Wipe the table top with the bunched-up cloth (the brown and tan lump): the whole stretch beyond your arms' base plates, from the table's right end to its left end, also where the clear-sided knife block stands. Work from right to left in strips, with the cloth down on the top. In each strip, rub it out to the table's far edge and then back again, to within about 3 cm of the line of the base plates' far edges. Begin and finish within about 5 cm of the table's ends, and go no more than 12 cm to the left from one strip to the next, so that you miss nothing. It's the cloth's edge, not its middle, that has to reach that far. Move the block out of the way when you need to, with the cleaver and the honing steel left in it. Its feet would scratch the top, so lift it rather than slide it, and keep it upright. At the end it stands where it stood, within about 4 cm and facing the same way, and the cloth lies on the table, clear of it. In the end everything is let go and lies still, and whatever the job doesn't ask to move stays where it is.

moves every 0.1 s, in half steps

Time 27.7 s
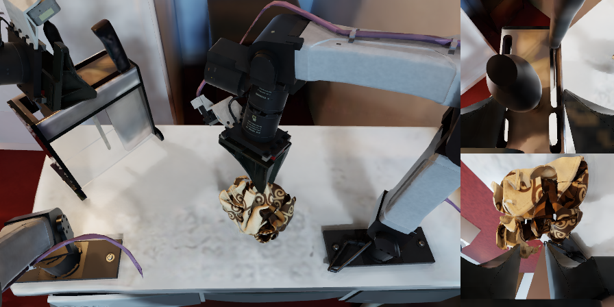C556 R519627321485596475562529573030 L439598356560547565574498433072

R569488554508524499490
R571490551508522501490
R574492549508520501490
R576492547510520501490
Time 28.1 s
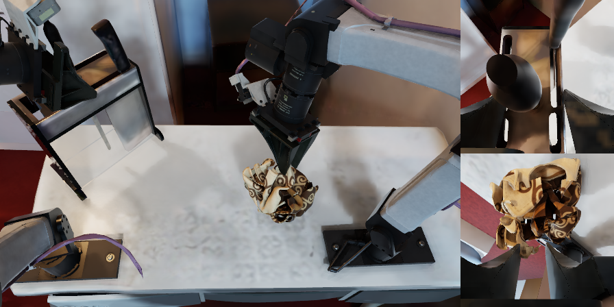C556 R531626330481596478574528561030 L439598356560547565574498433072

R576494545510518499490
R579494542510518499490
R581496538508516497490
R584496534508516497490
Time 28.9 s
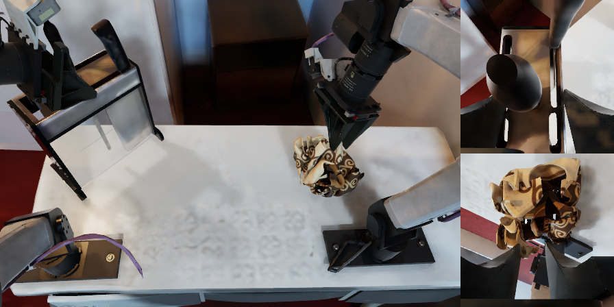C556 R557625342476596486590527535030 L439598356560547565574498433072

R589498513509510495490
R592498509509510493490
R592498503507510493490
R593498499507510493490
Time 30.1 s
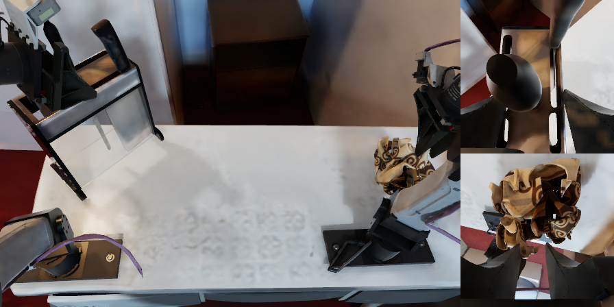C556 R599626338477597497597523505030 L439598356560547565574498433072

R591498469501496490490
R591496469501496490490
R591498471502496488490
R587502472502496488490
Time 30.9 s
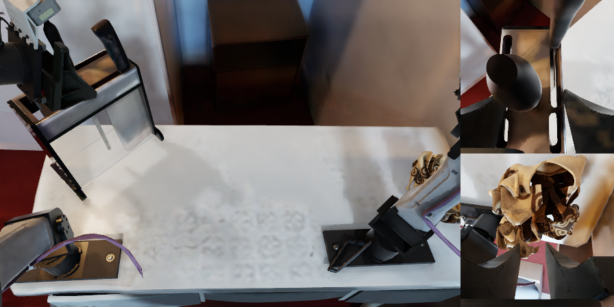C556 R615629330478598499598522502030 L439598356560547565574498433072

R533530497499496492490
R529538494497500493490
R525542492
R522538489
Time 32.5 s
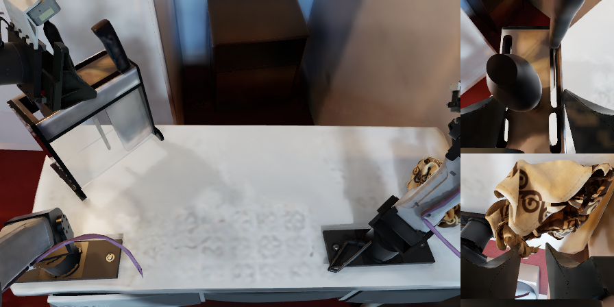C556 R616636329481598499598519503030 L439598356560547565574498433072

R507492505
R507492507
R518506505502498486490
R524524501501496476490
R525534497500496472490
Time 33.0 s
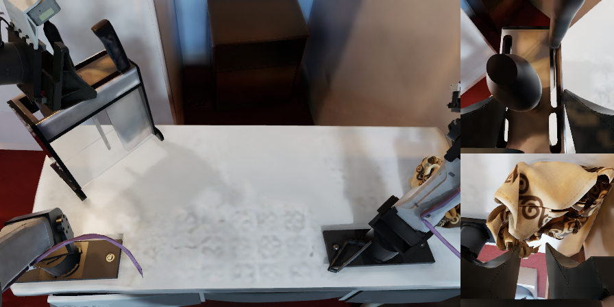C556 R618639330486599502599514503030 L439598356560547565574498433072

R520534491496498475490
R513522520495498481490
R507516550494500489490
R502510567493500493490
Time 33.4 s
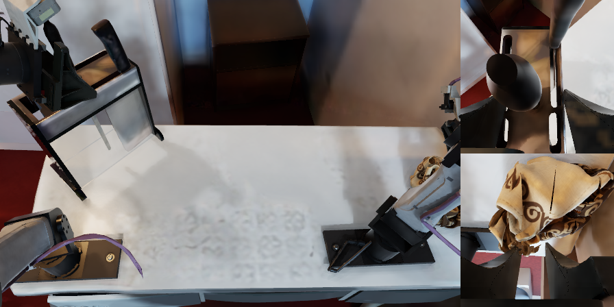C556 R619641333495600499600506505030 L439598356560547565574498433072

R502506585
R502504595
R502504597503504496490
R500504599502506498490
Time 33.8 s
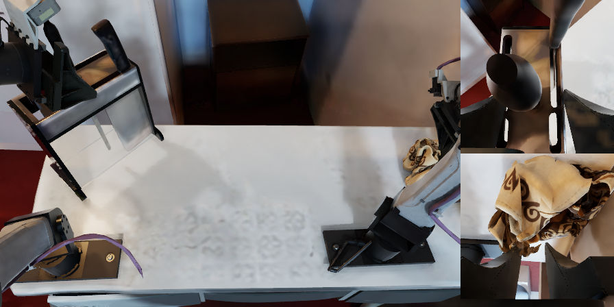C556 R619641346495600497600505506029 L439598356560547565574498433072

R500504601504506499490
R498504601504504499490
R494506598
R492506598
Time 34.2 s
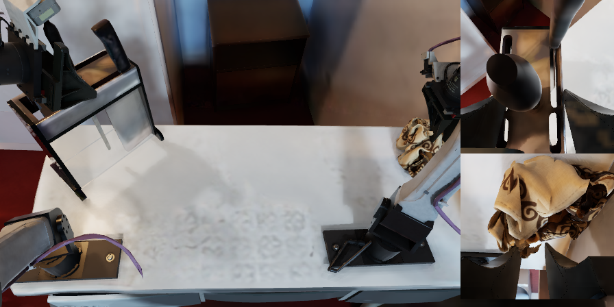C556 R620641361496600498600504505029 L439598356560547565574498433072

R491506592
R490506569
R489506559
R490506553
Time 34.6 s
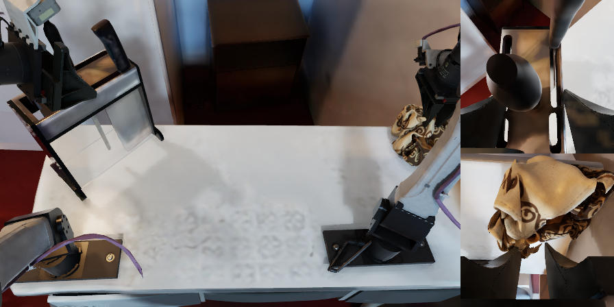C556 R620641371497600498600503504028 L439598356560547565574498433072

R490506553
R491508547
R490508541
R491510537
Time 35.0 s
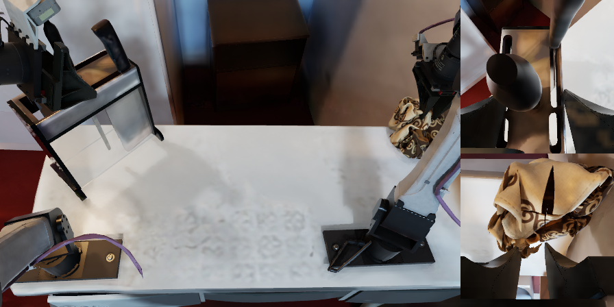C556 R620641376497600498600503503028 L439598356560547565574498433072

R491508535
R489510533
R489510533
R489510533
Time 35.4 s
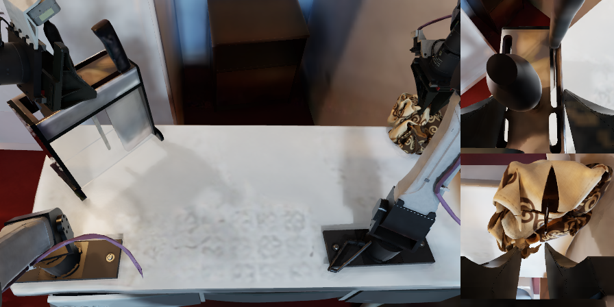C556 R620641379497600499600503503028 L439598356560547565574498433072

R488510527
R489510519
R490512515
R490512513
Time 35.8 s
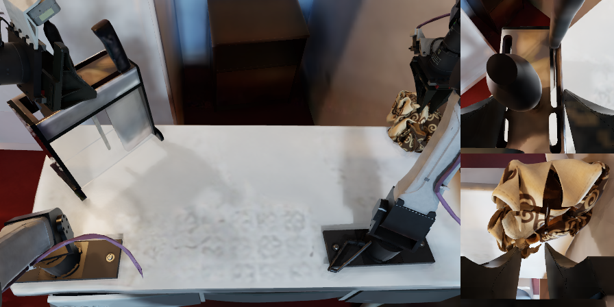C556 R620641380497600499600503504028 L439598356560547565574498433072

R500500500500500500490
hold
hold
R495500503
R495500503
R497500504
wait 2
R494500471
R488502442499498504490
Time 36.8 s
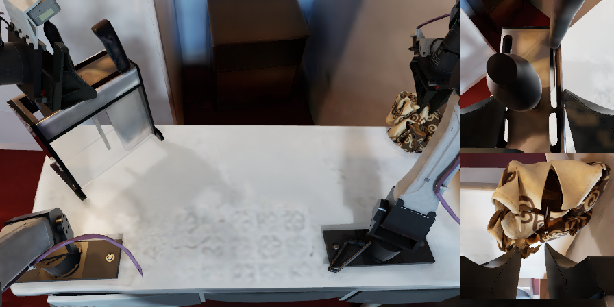C556 R619641379497600499600503504028 L439598356560547565574498433072

R485502433
R493504424
R501504421
R505504412
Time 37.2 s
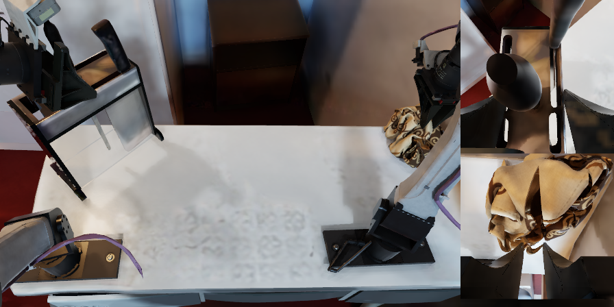C556 R618641367496600499600504504024 L439598356560547565574498433072

R507504410500498500477
R507506408498496500478
R505506410498496500478
R507504412
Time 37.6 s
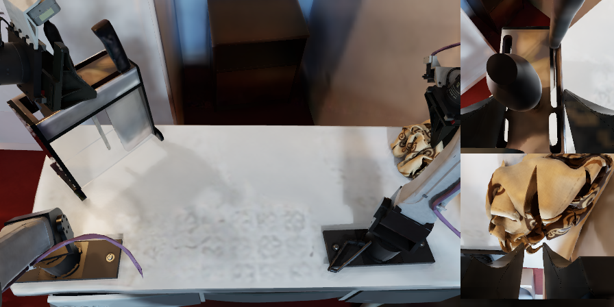C556 R618641353495600499600505503023 L439598356560547565574498433072

R507506410
R507506412
R501506411
R497508409498494498490
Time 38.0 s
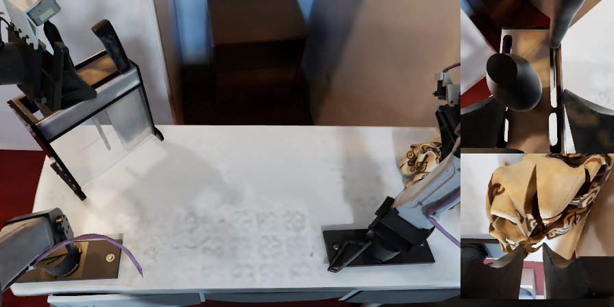C556 R619641339495600500600505502023 L439598356560547565574498433072

R494508412498494500490
R468508431497494506490
R439508447496492512490
R425510459496494516490
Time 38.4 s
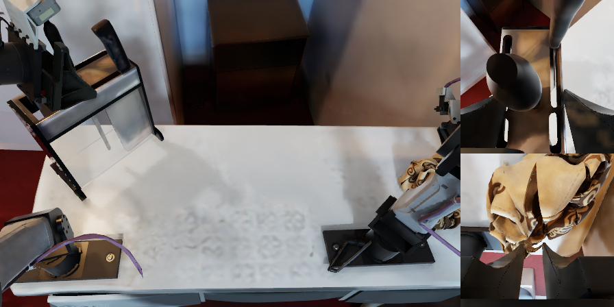C556 R614641329494600500600506503022 L439598356560547565574498433072

R417510484497496520490
R410510507499498522490
R407510517499502524490
R425510542501508518490
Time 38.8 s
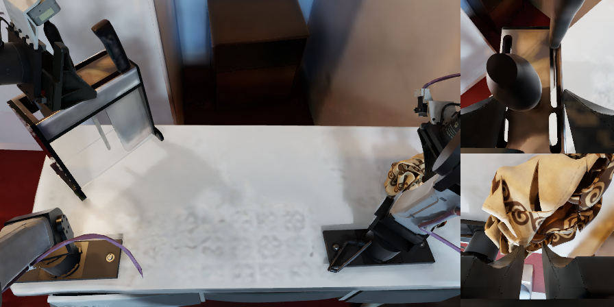C556 R604641330488599497599512508021 L439598356560547565574498433072

R442510564502510514490
R453508574502510514490
R465506590504510513490
R473504601508510511490
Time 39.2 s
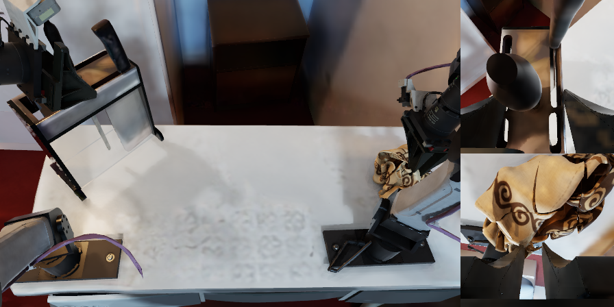C556 R599641339486599492599515506021 L439598356560547565574498433072

R479502604511508510490
R483502607511506508490
R484500609511504508490
R487502605509504505490
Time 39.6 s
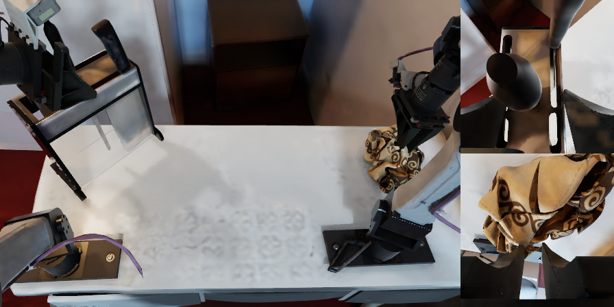C556 R598641353484598494599517505021 L439598356560547565574498433072

R487504603509504505490
R487504601508504503490
R490504598508502503490
R490502598506502503490
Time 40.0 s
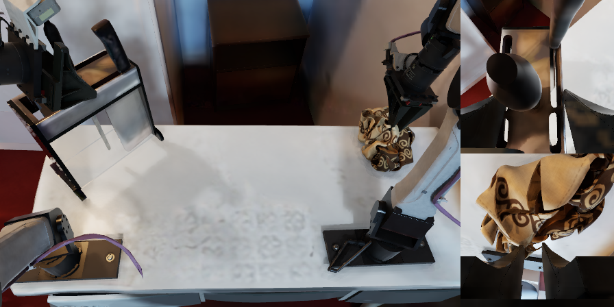C556 R597641368484599495599516504021 L439598356560547565574498433072

R490504600505502505490
R489504591
R489506531
R492506473
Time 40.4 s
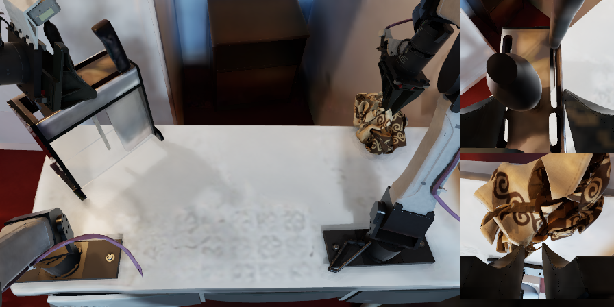C556 R597641378484599497599517503021 L439598356560547565574498433072

R494506441
R494506418
R501506411
R505506410
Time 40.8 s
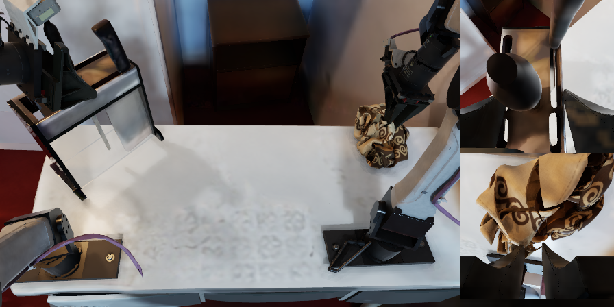C556 R595640366481598498598519503021 L439598356560547565574498433072

R507506408
R509506410
R509506410
R509506410500494498490
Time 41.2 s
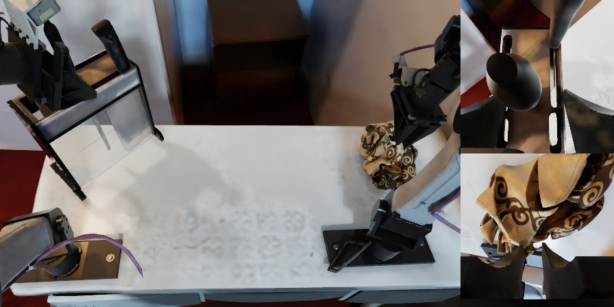C556 R596640352481598499598519502021 L439598356560547565574498433072

R509506408501494496490
R509506408499494496490
R502508405496494497490
R496510402496494497490
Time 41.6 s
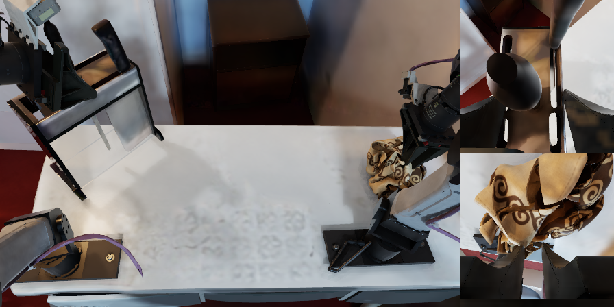C556 R596640339481598501598519502021 L439598356560547565574498433072

R491510406496494497490
R466510426494494497490
R443510445494492497490
R428510453492496499490
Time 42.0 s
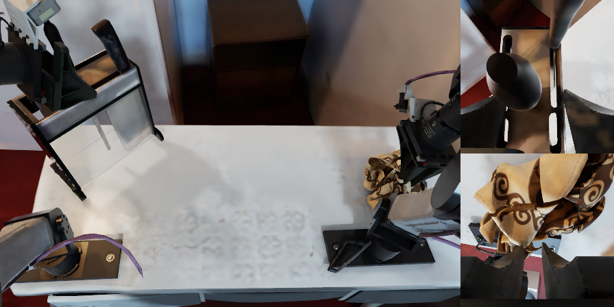C556 R591640330483599502598517508021 L439598356560547565574498433072

R417510474492504501490
R412510491490510503490
R415510498489514505490
R436510525492518503490
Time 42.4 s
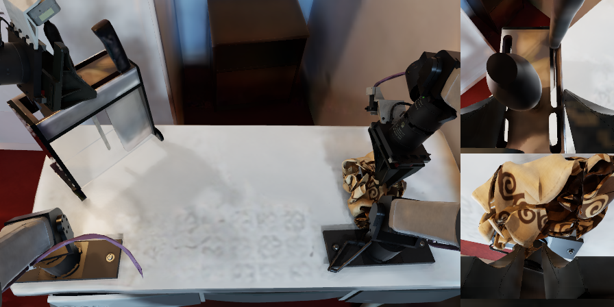C556 R578641330484599499598516512021 L439598356560547565574498433072

R456510552493518503490
R470508570497516504490
R477504590503512505490
R483500603510506503490
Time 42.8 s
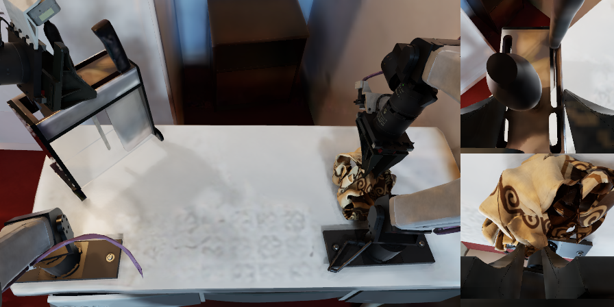C556 R574641337484598492599516503021 L439598356560547565574498433072

R486496609512502504490
R490496610512500502490
R492496610512500502490
R495496604512500502490
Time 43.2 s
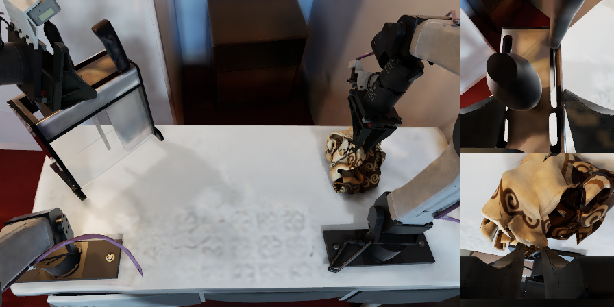C556 R573641353483598493598518502021 L439598356560547565574498433072

R493498604510500499490
R493500604510498499490
R493502602508498499490
R496502600508498499490
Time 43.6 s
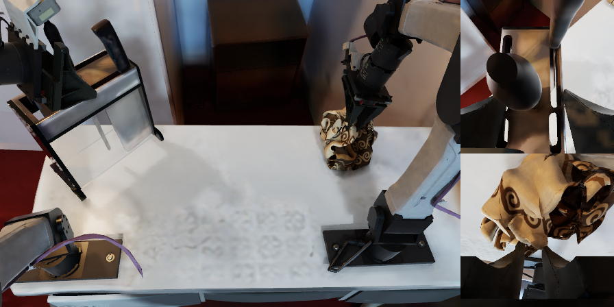C556 R573641368482598495598518503021 L439598356560547565574498433072

R494502600506498499490
R494502594
R497504532
R500504474
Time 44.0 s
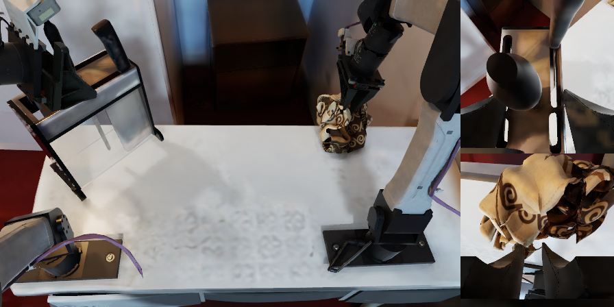C556 R572641378482598497598518503021 L439598356560547565574498433072

R501504439
R502504415
R505506410
R505504410
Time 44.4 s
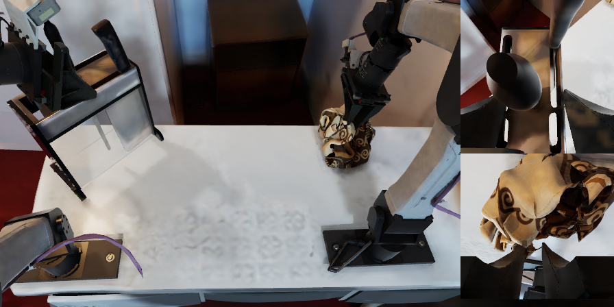C556 R572641365482598497598518503021 L439598356560547565574498433072

R507504412
R507504412
R506504414
R508506414
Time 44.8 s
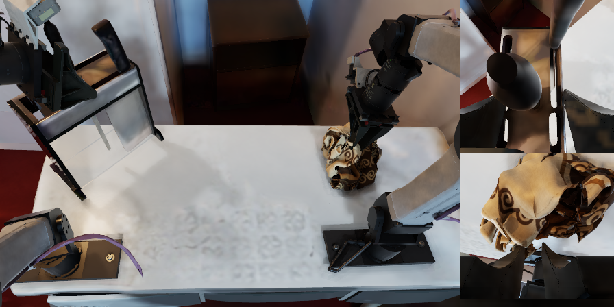C556 R572641351482598498598518504021 L439598356560547565574498433072

R509506412
R509508410
R502510405
R497510409
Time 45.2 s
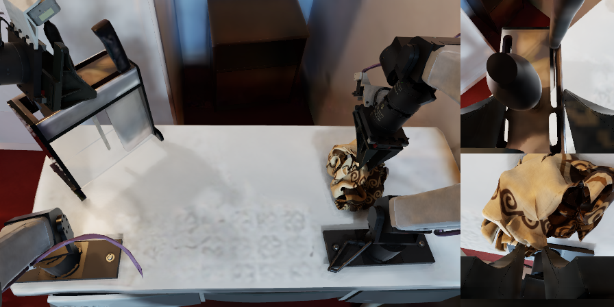C556 R572641338482598500598518504021 L439598356560547565574498433072

R494512414
R495512439
R480512459
R468512469494502499490
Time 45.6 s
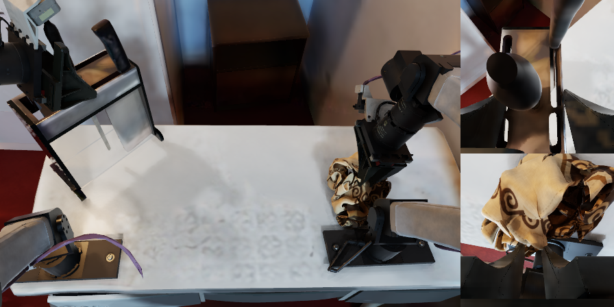C556 R570641330483598501598517507021 L439598356560547565574498433072

R466512471492504499490
R469512473492508501490
R473510476492508501490
R477512476494508501490
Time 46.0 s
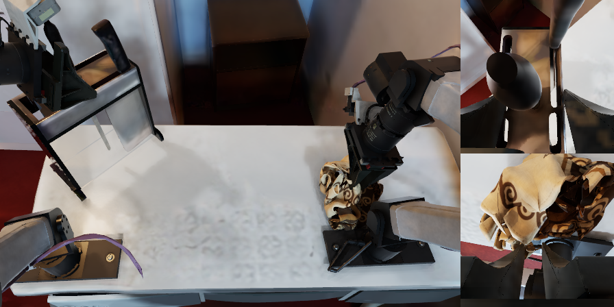C556 R566641328483599501598517508021 L439598356560547565574498433072

R477512476492508501490
R479512477492508501490
R477514475492506501490
R479514475492506503490
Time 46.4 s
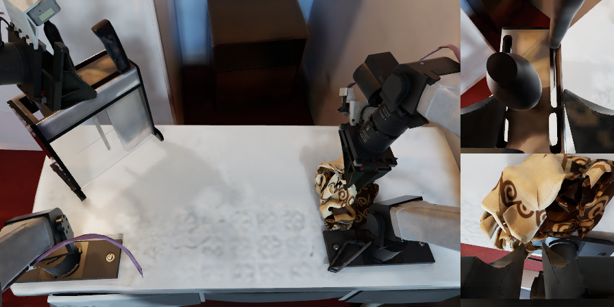C556 R563641328485599502599515508021 L439598356560547565574498433072

R483514475490506503490
R489514476489506505490
R491512477489506505490
R491512477489504505490
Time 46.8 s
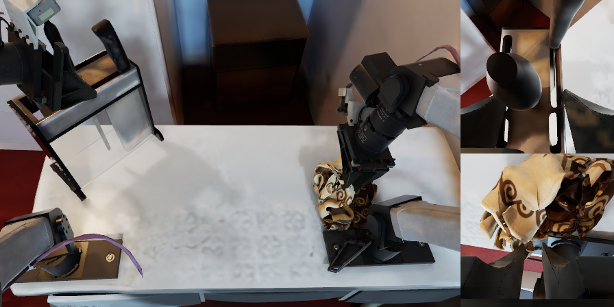C556 R563641328485599503599515506021 L439598356560547565574498433072

R500500500500500500490
hold
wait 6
R470500498496502501490
R440500497492502503490
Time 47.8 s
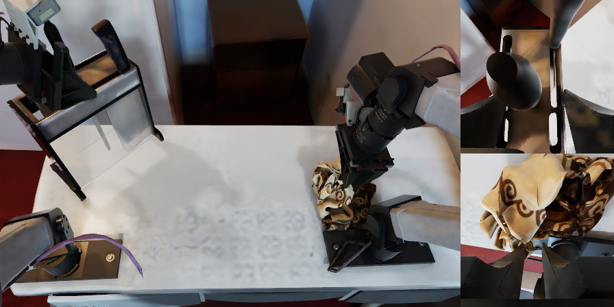C556 R561641328485599503599514509021 L439598356560547565574498433072

R417500498489508506490
R432500526489514506490
R452500556493516507490
R463498575497512508490
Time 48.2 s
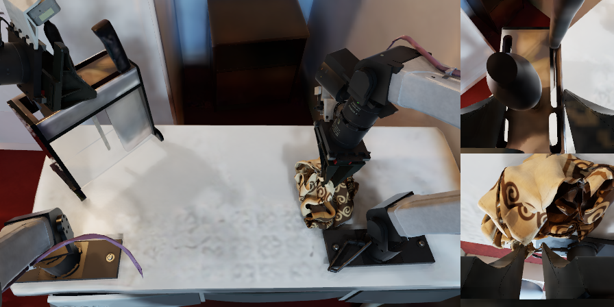C556 R552641331485599495599515506021 L439598356560547565574498433072

R473498591503506507490
R488498599506504501490
R495498602508500499490
R499502605510498499490
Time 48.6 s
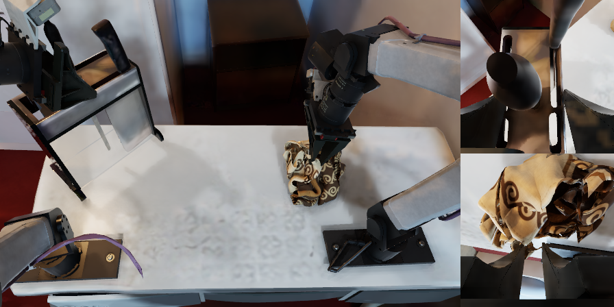C556 R548641345482598493598518502021 L439598356560547565574498433072

R501502605510498499490
R501502603508496497490
R503502606508496497490
R503504606508496497490
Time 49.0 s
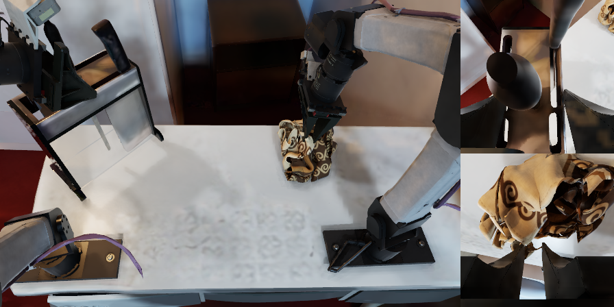C556 R547641360481598494598519503021 L439598356560547565574498433072

R507504604508498497490
R507506576507498495490
R509506578507498495490
R509506588507498495490
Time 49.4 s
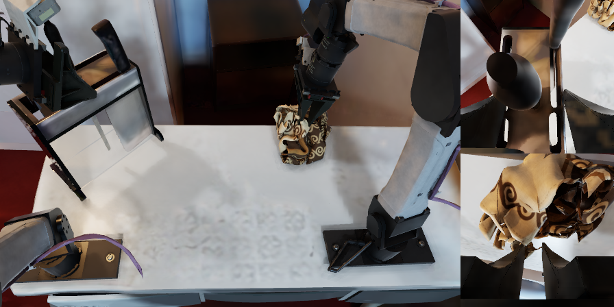C556 R546641371480598494598520503021 L439598356560547565574498433072

R510508600507498495490
R512508542507498495490
R514508484507498495490
R518508448505498495490
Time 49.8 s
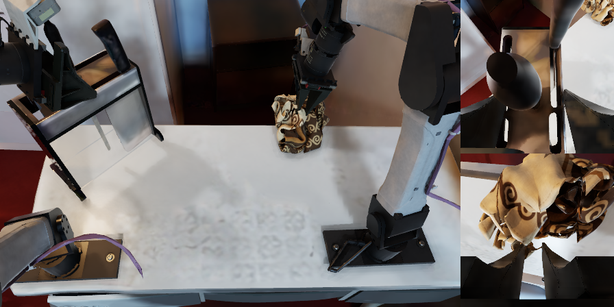C556 R546641376479598497598521503021 L439598356560547565574498433072

R519508424501498492490
R516510415499500492490
R513510413501500492490
R513508413501502492490
